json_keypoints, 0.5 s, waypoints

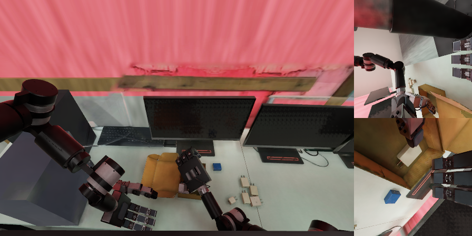R 443 -62 61, 36 -31 -88, -89 15 -42, 52, tips -113 -61 133, -116 -121 137, -90 -138 135, -67 -158 128. L 247 99 156, -12 -99 1, -54 6 -84, 114, tips -111 42 144, -161 175 129, -136 197 129, -109 215 122. Base. Camera 43 -1 883, 69 1 -73, 0 -100 0
{"right": {"points": [399.7, -25.1, 166.3, 475.3, -67.7, 76.0, 411.1, -57.3, 45.8], "thumb": [-113.1, -61.5, 133.3], "index": [-116.0, -121.1, 137.1], "middle": [-90.5, -138.4, 134.6], "ring": [-67.3, -157.9, 127.5]}, "left": {"points": [261.3, 218.3, 154.7, 211.4, 102.9, 99.2, 283.2, 95.4, 212.1], "thumb": [-110.9, 41.6, 144.0], "index": [-161.4, 174.9, 129.3], "middle": [-136.2, 197.0, 129.3], "ring": [-108.7, 214.9, 121.7]}, "base": [0.0, 0.0, 0.000]}

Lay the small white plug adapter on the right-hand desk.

{"right": {"points": [370.3, -80.2, 201.7, 440.0, -111.1, 102.6, 373.2, -111.6, 80.7], "ring": [-67.7, -158.4, 127.6]}, "left": {"points": [261.4, 218.3, 154.8, 211.3, 103.0, 99.2, 283.3, 95.3, 212.1], "thumb": [-111.6, 41.4, 144.0], "index": [-161.2, 174.7, 129.4], "middle": [-136.1, 196.8, 129.3], "ring": [-108.7, 214.9, 121.8]}}
